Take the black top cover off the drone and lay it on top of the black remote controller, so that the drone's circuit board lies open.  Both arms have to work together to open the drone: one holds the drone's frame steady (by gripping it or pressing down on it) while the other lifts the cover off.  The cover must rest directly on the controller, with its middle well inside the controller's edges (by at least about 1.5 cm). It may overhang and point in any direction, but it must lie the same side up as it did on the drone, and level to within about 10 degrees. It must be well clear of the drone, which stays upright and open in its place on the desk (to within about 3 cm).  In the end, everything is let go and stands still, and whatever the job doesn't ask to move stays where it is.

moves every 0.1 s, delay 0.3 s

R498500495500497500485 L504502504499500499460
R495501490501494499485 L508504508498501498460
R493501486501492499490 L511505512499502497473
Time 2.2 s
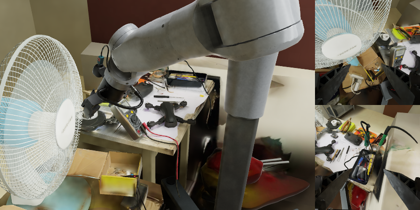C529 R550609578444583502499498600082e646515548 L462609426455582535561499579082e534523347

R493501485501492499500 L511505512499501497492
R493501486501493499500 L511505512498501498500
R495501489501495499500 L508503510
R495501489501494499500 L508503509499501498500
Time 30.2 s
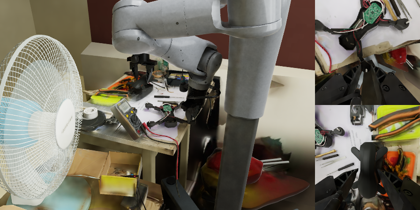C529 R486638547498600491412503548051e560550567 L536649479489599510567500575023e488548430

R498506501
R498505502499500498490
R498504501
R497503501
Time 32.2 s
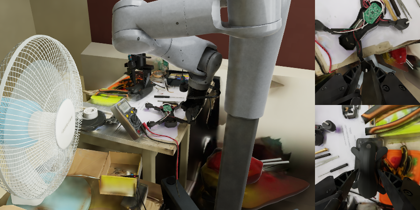C529 R484646549502599489413507548051e555553563 L536649479489599510567500575023e488548430

hold
R500501499500500500517 L500500500500500500515
R500500499500500500517 L500500500500500500515
R500500500500500500512 L500500500500500500510
hold
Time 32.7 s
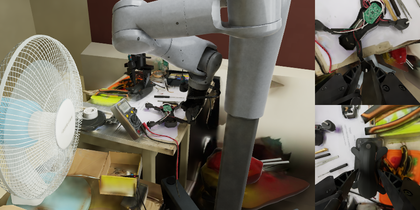C529 R484646549502599488413507548054e555553562 L536649479489599510567500575026e488548430

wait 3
R500493501 L501494499
R500487502 L502489499
R499484503 L502485500
R499486503 L501486500
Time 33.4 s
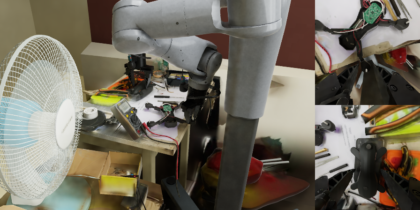C529 R484646549502599488413507548066e555553563 L536649479489599509567500575037e488548429

R500486502 L501486499
R500484503 L501485499
R499483503 L502485500
R499483503 L502485500
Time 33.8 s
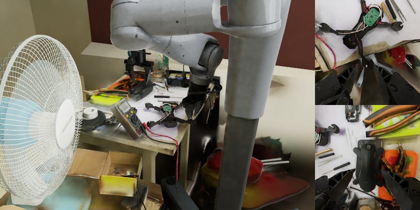C529 R484640549502599488413507548066e555550564 L537643478489599509567500575037e487545429

R499484503 L502484500
R499484504 L501484500
R500488503 L501488500
R500493502 L500494500e500491504
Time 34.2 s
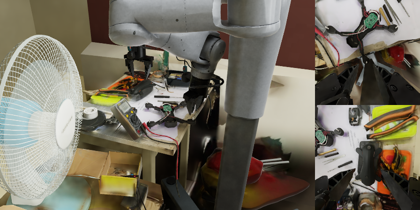C529 R484634550502599488413507548066e556548565 L538637478490599509567500575037e486542428

R500498501 Le500493505
hold
hold
hold
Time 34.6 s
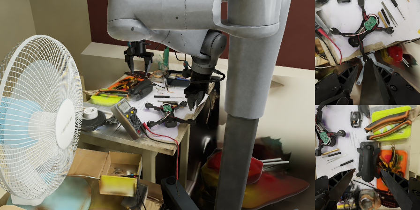C529 R484631550501599488413507548066e557546566 L537634478489599510566500575037e486540428

hold
hold
hold
hold
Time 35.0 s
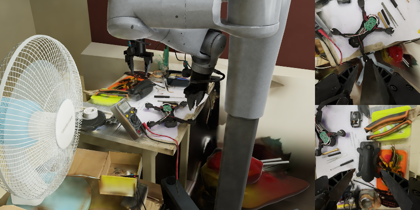C529 R484631551501599488413507548066e557546566 L538634478489599510566500575037e486539428

hold
hold
hold
hold
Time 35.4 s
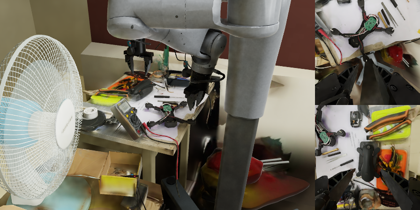C529 R484631551501599488413507548066e557546566 L538634478489599510567500575037e486539428

hold
hold
hold
hold
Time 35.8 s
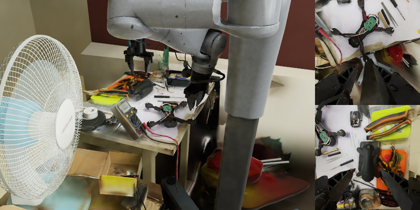C529 R484631551501599488413507548066e557546566 L538634478489599510567500575037e486539428

done
